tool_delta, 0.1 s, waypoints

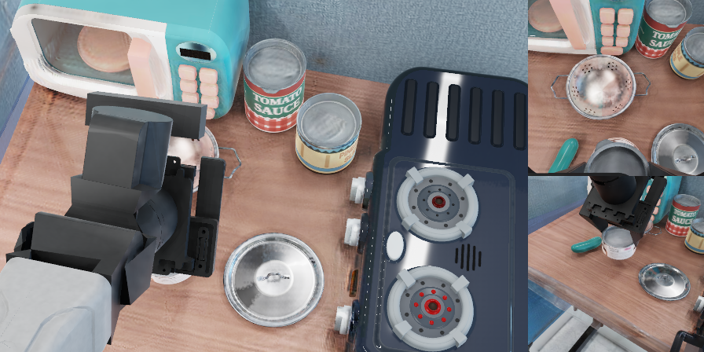R -93 726 328, 12 78 61, 99 -2 -16, 63. Camera 793, 0 88 48, 100 0 0

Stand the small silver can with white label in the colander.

R559493518500501500460
